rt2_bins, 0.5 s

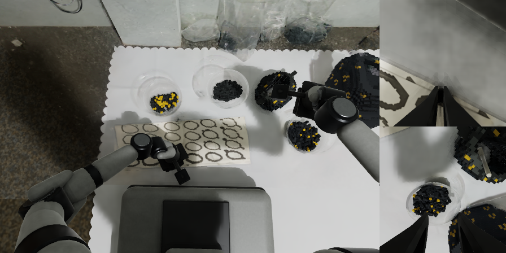R 447 -306 233, 9 -3 -100, 97 -23 10, 33. L 274 79 16, -30 -17 -94, -50 86 1, 6. Camera 198 9 939, 25 3 -97, 4 -100 -2

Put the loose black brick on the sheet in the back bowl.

0 128 128 128 128 128 128 158 131 125 165 125 116 143 255
